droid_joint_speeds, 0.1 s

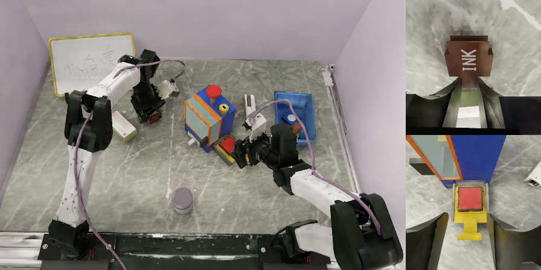R joints 16 70 23 17 -22 -11, 298 -160 90, 67 58 -46, 65 -76 -1, 63. L joints -19 140 121 -66 5 41, 450 168 25, 7 -12 -99, -86 -52 0, 24. Camera -175 -14 938, 52 -3 -86, 1 -100 4

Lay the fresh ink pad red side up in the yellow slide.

[0.00, 0.01, -0.01, 0.01, -0.01, 0.03, 0.30, 0.00, 0.00, 0.00, 0.00, 0.00, 0.00, 0.88]
